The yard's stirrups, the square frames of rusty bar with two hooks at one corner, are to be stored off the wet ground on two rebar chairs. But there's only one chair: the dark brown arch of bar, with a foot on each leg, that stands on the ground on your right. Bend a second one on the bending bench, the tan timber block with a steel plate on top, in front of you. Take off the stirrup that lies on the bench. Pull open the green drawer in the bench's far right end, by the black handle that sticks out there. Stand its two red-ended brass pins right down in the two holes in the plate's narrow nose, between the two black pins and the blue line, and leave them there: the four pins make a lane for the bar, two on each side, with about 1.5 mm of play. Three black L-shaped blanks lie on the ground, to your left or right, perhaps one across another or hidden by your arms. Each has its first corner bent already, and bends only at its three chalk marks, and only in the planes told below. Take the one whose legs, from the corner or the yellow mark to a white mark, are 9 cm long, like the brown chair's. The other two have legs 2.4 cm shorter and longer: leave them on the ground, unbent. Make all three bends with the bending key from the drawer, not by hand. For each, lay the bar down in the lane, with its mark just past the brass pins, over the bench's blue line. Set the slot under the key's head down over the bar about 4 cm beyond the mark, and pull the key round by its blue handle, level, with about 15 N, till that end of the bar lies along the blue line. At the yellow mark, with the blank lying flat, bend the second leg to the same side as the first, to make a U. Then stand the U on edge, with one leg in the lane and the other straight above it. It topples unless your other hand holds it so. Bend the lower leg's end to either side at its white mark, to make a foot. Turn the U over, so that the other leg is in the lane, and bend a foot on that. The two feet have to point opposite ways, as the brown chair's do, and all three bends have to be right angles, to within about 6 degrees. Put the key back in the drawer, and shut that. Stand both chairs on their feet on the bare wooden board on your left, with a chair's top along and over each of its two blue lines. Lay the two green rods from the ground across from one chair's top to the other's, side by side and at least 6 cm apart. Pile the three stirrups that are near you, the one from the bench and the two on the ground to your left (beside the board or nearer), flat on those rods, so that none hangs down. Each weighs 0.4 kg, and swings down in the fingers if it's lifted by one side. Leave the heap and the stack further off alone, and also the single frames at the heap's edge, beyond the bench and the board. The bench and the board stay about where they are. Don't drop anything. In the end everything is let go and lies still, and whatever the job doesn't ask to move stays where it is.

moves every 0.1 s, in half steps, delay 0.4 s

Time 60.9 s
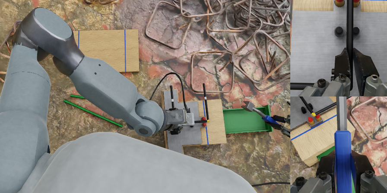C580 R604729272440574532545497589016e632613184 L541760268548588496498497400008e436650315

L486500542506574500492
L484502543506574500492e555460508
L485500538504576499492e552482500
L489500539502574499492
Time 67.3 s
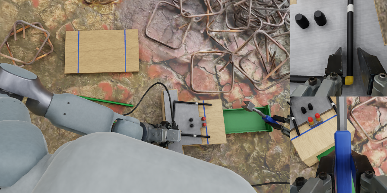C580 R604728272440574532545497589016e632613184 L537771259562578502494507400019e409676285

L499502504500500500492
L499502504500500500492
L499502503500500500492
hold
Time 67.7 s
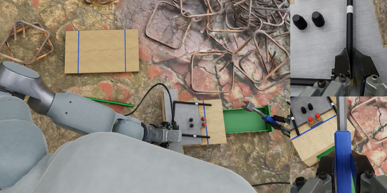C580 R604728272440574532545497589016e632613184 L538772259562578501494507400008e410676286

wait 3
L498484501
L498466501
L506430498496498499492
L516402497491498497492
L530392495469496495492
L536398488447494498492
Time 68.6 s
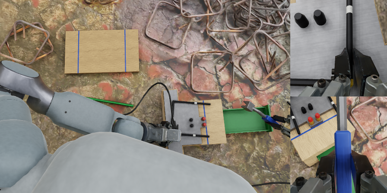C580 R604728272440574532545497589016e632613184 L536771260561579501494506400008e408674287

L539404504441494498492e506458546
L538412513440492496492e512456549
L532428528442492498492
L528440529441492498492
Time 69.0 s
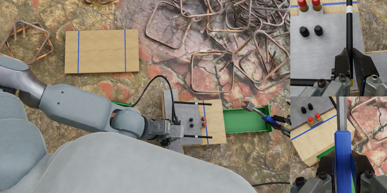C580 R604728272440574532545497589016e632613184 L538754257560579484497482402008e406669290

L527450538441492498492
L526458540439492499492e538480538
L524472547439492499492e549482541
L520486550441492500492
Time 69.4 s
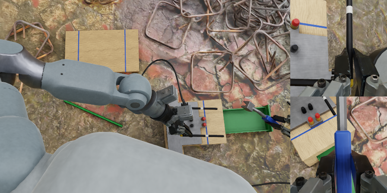C580 R604728272440574532545497589016e632613184 L544738258562563454501440420008e409663298

L513500548441492500492
L515504546443492499492e568516516
L510512537454492500492e568510516
L506514532465496501492
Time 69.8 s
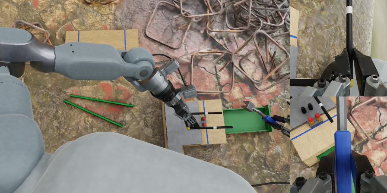C580 R604728272440574532545497589016e632613184 L548730266565536433503411455008e417662303

L505510522475498500492
L506506513485498499492
L503502503494498500492e521490512
L503500497e515486514
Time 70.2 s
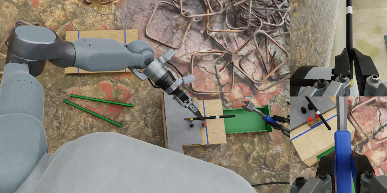C580 R604728272440574532545497589016e632613184 L550729273568512428503401486008e427664305

L502496493
L504494492
L506492492
L504492494
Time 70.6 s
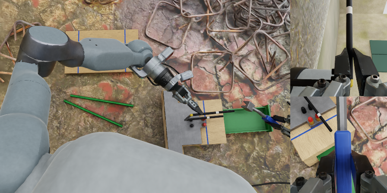C580 R604728272440574532545497589016e632613184 L550731277570506429504400495008e432666306

L504494494
L503496497
L502496499
hold
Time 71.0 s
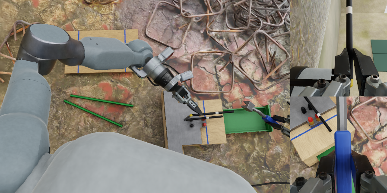C580 R604728272440574532545497589016e632613184 L550731276570506429504400495008e433665306

hold
hold
L506504500493502498492
L513508500487504498492
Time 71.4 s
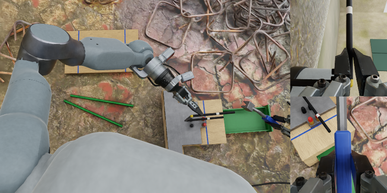C580 R604728272440574532545497589016e632613184 L551731275570506428503400495008e435665306

L508528498490504501492e555506501
L499538503e545500504
L493540504
L496534506
L496528501
L495524497
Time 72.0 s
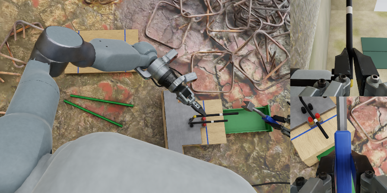C580 R604728272440574532545497589016e632613184 L553732275568499427501400503008e441667306

L496516499e518496503
L496512499e516492505
L496508499
L496504501
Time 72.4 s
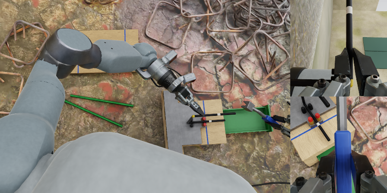C580 R604728272440574532545497589016e632613184 L553737276568500427502400502008e446668306

hold
hold
R510510499498494494490 L498502501500500500514
R520518496496488489490 L500502500500500500506
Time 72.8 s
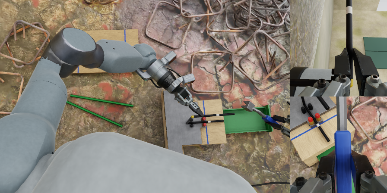C580 R604728272440574532545497589016e632613185 L553738275568500427502400502008e448667306

R538536494495476477490
R556552490493468466490
R545562502493464460490
R530568507493462458490 Le511492507
R489572518492460461490 L499504496509500501500e499478515
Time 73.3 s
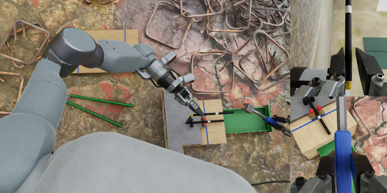C580 R606732271443578526538496592016e632612188 L553738276568500427502400502015e448667306

R468578523490462463490 L498504494518502503500
R442572521493468473490e496530592 L499496496532500502500
R437564514494478481490e490538575 L501496489544500500500
R433550507496490493490 L503486489548502499500
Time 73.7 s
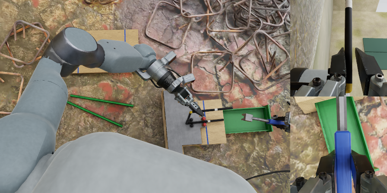C580 R615746272468594508508494599016e634613203 L553739275568502427503400499014e447665308

R435536508 L503484482546504500500
R458524501 L503484484546502500500
R468516500 L502486487547502502500
R486506502 L501486483547502502500
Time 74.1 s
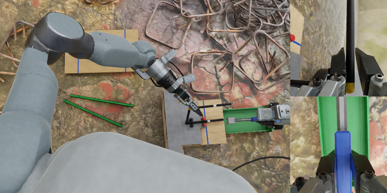C580 R605758276481598500492498600016e633617218 L552741276568523431505404474014e440657312

R492502501 L501486483548502499500
L498490480547502502500
L498490480547502502500
L498490480547504502500
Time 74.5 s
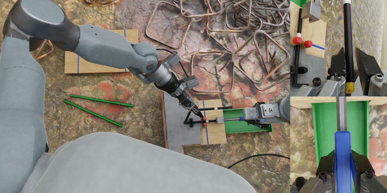C580 R597762277481598500491498600016e632620224 L553742275567548443507420441014e432646317

L495492478547502502500e503494501
L497494478540502502500e506504500
L498494473532502502500
L496498480521502501500
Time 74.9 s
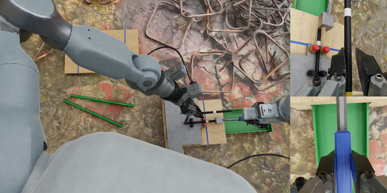C580 R597762277481598500491498600016e632620224 L553741275566568468508451413014e430640319

L494500481511502503500
L493504490
L496504489
L494506494498500501486
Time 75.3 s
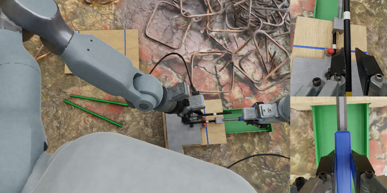C580 R597762277481598500491498600016e632620224 L553740273565575486508476403014e432639319

L494504496498500501486
L494504496498500501492
L494504496499500503492
L495504497499500503492
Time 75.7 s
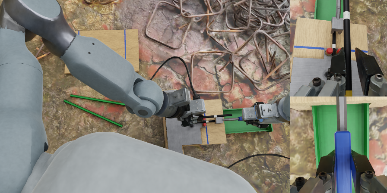C580 R596762277481598500491498600016e632620224 L553740272565575488508478403008e433640319

L495504497
L497504497
L497504497
L497504497
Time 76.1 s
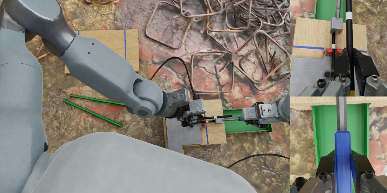C580 R596762277481598500491498600016e632620224 L553740272565575488508478403008e433640319

L496504499
L496504499
L497504499
L497504499
R503504501500498494490 L496504499
R506508500501498489490 L496504499
R501514497502498493490 L496504499
R503518495 L496504499
R503518495 L497504499
R506516498 L497504499
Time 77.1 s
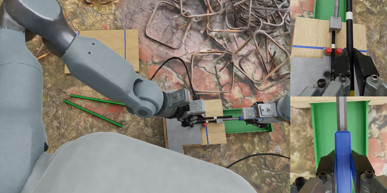C580 R597763277485599500490498600016e632620225 L553740272565575488508478403008e433640319

R504510499 L496504499
R503506497 L496504499
R501504497 L496504499
R501504497 L496504499
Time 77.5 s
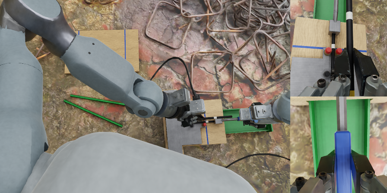C580 R597766277486599501490498599016e631622226 L553740272565575488508478403008e433640319

R501504497 L496504499
R503502497 L497504499
R504502499 L496504499
L496504499
L496504499
L496504499
R502500493500504500490 L496504499
R503500489500508500490 L496504499
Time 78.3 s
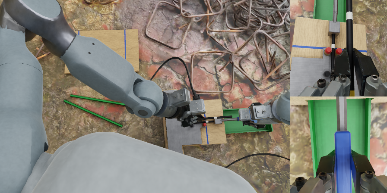C580 R597767277486599501490498599016e631622227 L553740272565575488508478403008e433640319

R503504476497510499490 L497504499
R502506466496510499490 L496504499
R499508452494514500490 L496504499
R497510440492516501490 L496504501
R492508429492526501490 L496504501
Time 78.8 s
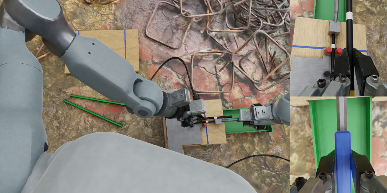C580 R597767276486599501494498600016e631622225 L553740272565575488508478403008e433640319

R486508418490536501490 L496504501
R480508412490538503490 L497504503
R474508414490538503490e505510437 L497504503
R468508414490538503490 L497504503
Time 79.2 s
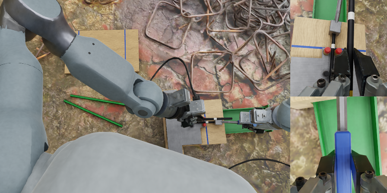C580 R597767271487599504507497600016e632622220 L553740271565575487507477403009e433640319

R462506414491538505490 L497504503
R454506416491538505490 L497504503
R449504420489538506490 L497504503
R444502424489536506490 L497504503
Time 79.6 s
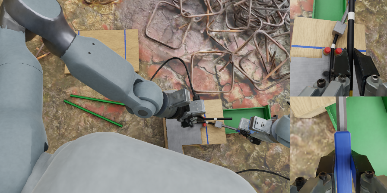C580 R596767262488599507534498594016e633623210 L553740271565575487507477403008e433640319

R438502425492536507490 L497504503
R433502429492536507490 L497504503
R428500433492536507490 L497504503
R424498440492534509490 L497504503
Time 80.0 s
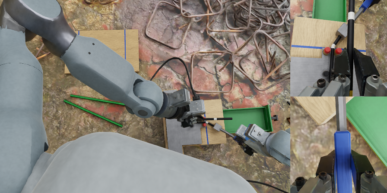C580 R592767253490599509559498581016e634624202 L553740271565575487507477403008e433640319

R422496445492534509490 L497504503
R417494451494536508490 L497504503
R414494456495534510490 L497504503
R413492465497534509490 L497504503
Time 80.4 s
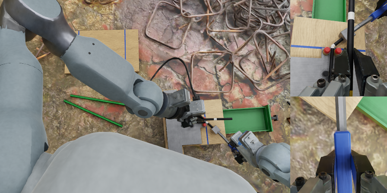C580 R585768246494599512578498562016e633626198 L553740271565575487507477403008e433640319

R410492470497534509490 L497504503
R409490479497534509490 L497504503
R407490486499534511490 L497504503
R412488493501532510490 L497504503
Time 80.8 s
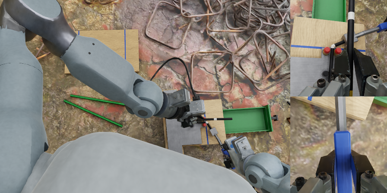C580 R577768241497599513592497539016e632630198 L553740271565575487507477403008e433640319

R414488500501530510490 L497504503
R422486506502522512490 L497504505
R430486510502516512490 L497504505
R437486512503512510490 L497504505
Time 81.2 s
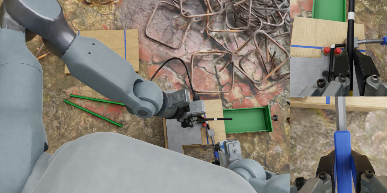C580 R568768238502599513599497513016e631636201 L553740271565575487507477403008e433640319

R443486512503506510490 L497504505
R449486512504502511490 L497504505
R454486513504498511490 L497504505
R454486513504498511490 L497504505
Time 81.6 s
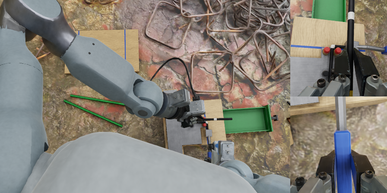C580 R563768237503599513600497500016e630641203 L553740271565575487507477403008e433640319

R456486512504498511490 L497504505
R456486512504498511490 L497504505
R456486512504498511490 L497504505
R456486512504498511490 L497504505
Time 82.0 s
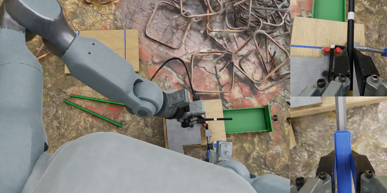C580 R562768237504599513600497497016e629642204 L553740271565575487507477403008e433640319

R456486512504498511490 L497504505
R466486511503494510490 L497504505
R476488512502490508490 L497504505
R489490512502488506490 L497504505
R499492511504488505490 L497504505
R506494511503490503490 L497504505
R511496507503490501490 L497504505
R511498507502494499490 L497504505
R510498505 L497504505
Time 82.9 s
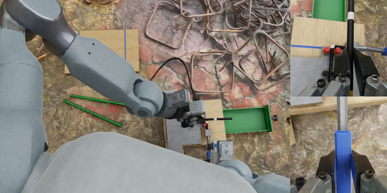C580 R563767238501599513600498504016e630640203 L553740271565575487507477403008e433640319

R506480506 L497504505
R504462505 L497504505
R518450509502486499490 L497504505
R528446514503474501490 L497504505
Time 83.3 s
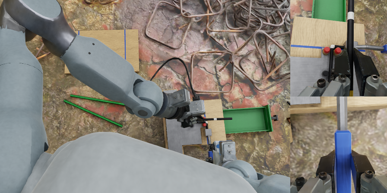C580 R565767238500599514600498508016e631638202 L553740271565575487507477403008e433640319

R561456518502458499490 L497504505
R580466520503442501490 L497504505
R597470526504440499490 L497504505
R599470527504442499490 L497504505
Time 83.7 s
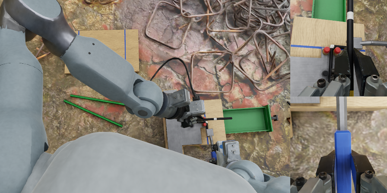C580 R569760238499599513598498518016e632630196 L553740271565575487507477403008e433640319

R586462539509448508490 L497504505
R583456549514454512490 L497504505
R575444570523460520490 L497504505
R564436580526466527490 L497504505
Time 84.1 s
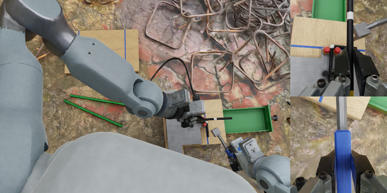C580 R583754242491599513580500560016e631617184 L553740271565575487507477403008e433640319

R557430593530474534490 L497504505
R550428597531480538490 L497504505
R545438586527486533490 L497502503
R537450570523488526490 L497502503
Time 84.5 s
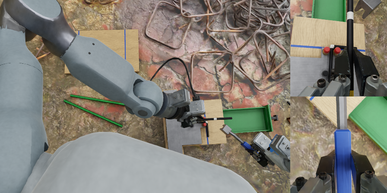C580 R594745251473595518560502580016e629612176 L553740271565575487507477403008e433640319

R525468546516492516490 L497504503
R519478534509496510490 L499504503
R508486518506498504490 L499502503
R504492513 L499502503
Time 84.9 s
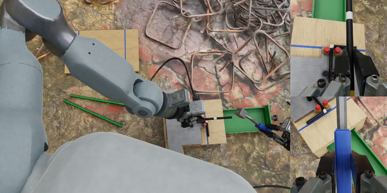C580 R601731268444577530546500589016e630613180 L553740271565575487507477403008e433640319

R499492509 L499504503
R499492509 L499504503
R499492509 L499502504
R499494504 L499502504
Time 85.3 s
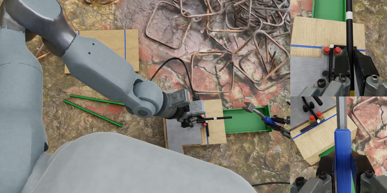C580 R604729271440574531545498589016e631615183 L553740271565575487507477403008e433640319

R499496503 L499504503
L499504503
L499502503
L499502504
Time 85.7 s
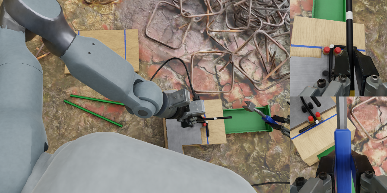C580 R604729272440574532544498590016e631615183 L553740271565575487507477403008e433640319

L499504503
L499486503
L499468503
L498448507493502498492
L501436508484504495492
L490464520465506495492
L483492524448510496492
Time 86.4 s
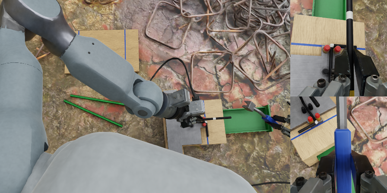C580 R604728272440574532544497590016e631615183 L551739271563577487508477403008e431638319

L474518550445508499492
L475522554445506499492e499530492
L480532548451504499492e518548492
L489538544458504499492
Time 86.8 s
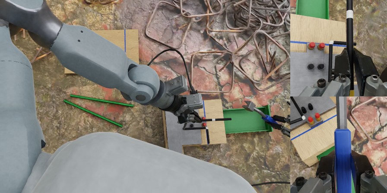C580 R604728272440574532544497590016e631615183 L548732269563571467502457410008e426633319

L500546538470502499492
L505556536479498500492
L507550527484498501492
L507544523485498500492
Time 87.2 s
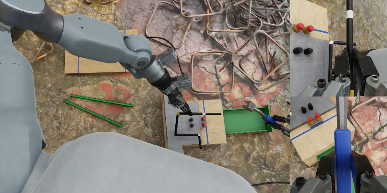C580 R604728272440574532544497590016e631615183 L542737276559552438497425434008e426639318

L508534525491498499492
L507532521495498497492
L506536525506498498492
L505542530515500500492
